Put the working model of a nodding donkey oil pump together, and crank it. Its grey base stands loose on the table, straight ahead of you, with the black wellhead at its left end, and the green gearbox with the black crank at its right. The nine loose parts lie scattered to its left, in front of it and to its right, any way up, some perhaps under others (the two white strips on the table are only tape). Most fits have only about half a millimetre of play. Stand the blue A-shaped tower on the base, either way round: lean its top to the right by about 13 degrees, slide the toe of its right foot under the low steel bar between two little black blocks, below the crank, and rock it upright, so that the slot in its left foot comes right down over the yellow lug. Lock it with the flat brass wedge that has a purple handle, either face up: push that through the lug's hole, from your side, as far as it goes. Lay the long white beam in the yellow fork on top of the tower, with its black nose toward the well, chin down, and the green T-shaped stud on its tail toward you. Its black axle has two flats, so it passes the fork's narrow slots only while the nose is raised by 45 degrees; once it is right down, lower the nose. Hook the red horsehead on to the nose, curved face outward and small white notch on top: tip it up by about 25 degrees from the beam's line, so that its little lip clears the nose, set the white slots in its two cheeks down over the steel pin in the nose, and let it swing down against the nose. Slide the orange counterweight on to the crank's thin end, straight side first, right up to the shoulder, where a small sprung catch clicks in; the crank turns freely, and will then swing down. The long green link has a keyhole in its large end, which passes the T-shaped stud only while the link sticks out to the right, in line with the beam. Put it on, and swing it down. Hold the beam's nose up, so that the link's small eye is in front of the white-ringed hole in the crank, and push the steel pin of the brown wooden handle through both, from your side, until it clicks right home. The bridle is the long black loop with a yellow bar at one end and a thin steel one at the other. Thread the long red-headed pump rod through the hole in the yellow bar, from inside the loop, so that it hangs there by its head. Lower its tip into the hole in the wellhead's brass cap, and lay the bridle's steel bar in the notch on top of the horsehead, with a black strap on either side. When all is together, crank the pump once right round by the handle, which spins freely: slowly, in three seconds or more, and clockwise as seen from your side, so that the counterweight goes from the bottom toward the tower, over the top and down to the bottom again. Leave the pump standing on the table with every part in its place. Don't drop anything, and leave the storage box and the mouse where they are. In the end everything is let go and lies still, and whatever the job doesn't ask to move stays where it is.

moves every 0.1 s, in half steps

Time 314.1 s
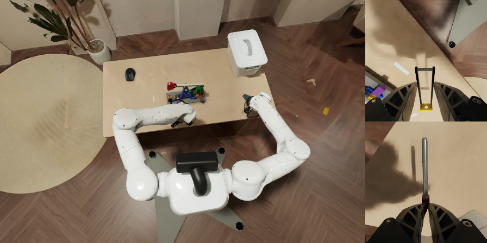C571 R611803392508589545421478557010e626723290 L491801361480596520445506416023e436708321

R444474489524480509491 L504458502487492469490
R463484486514486505491 L498466508493494480490
R461484486516486505491 L502464506493494480490
R447472487524482507491 L504456502489492471490
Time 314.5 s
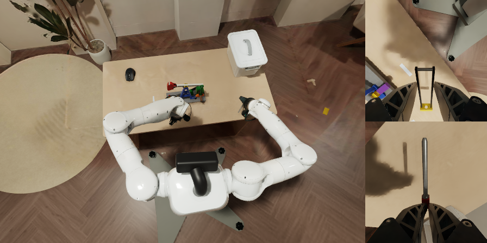C571 R603799391500582557417468546010e629720284 L491795361494599513449508414023e429708317

R461484484514486505491 L498466510495492480490
R457486484516484507491 L502468506493494480490
R447476485524480509491 L504458502487492471490
R463490482514486505491 L496466510493492480490
